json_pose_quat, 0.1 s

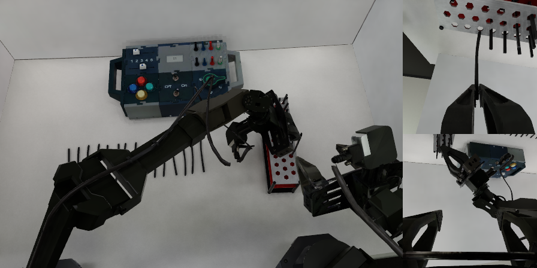R 168 -247 385, 79 22 -57, -23 97 6, 71. L 294 -273 203, -9 -67 -73, 99 1 -13, 3. Camera -31 -39 931, 43 -2 -90, -9 -100 -2
{"right": {"position": [0.168, -0.247, 0.385], "rotation": [0.456, -0.089, 0.882, 0.080], "gripper": 0.071}, "left": {"position": [0.294, -0.273, 0.203], "rotation": [0.211, 0.639, 0.677, -0.297], "gripper": 0.003}}

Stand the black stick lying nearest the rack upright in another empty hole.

{"right": {"position": [0.168, -0.247, 0.386]}, "left": {"position": [0.294, -0.273, 0.199], "rotation": [0.211, 0.640, 0.677, -0.296], "gripper": 0.000}}
